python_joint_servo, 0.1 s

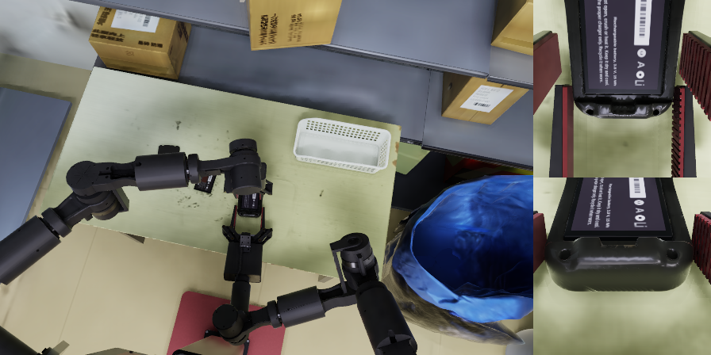R joints -41 97 2 -91 -22 104 106, 417 -32 17, 91 13 -39, 14 -99 -1, 72. L joints 0 100 -22 -40 -78 88 -81, 452 -24 52, -1 0 -100, 15 -99 0, 62. Camera 149 -137 1238, 29 6 -95, 21 -98 0
right.servo_j([-0.711, 1.689, 0.042, -1.580, -0.384, 1.815, 1.845])
right.gripper.move(0.072)
left.servo_j([0.007, 1.738, -0.384, -0.704, -1.368, 1.538, -1.408])
left.gripper.move(0.062)

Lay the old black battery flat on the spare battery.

right.gripper.move(0.061)
left.servo_j([0.002, 1.718, -0.332, -0.723, -1.416, 1.509, -1.408])
